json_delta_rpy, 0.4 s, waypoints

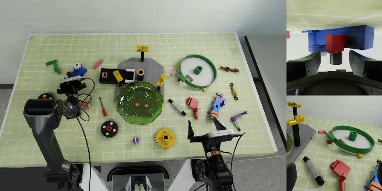R 181 -283 161, 97 4 -24, 8 -99 14, 102. L 470 347 52, 94 24 -25, -25 97 0, 53. Camera -3 1 868, 41 -4 -91, -4 -100 3

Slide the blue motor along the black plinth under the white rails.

{"left": {"position": {"x": 19.5, "y": 5.9, "z": -5.4}, "rotation": {"roll": 0.0, "pitch": 0.3, "yaw": -0.3}}}
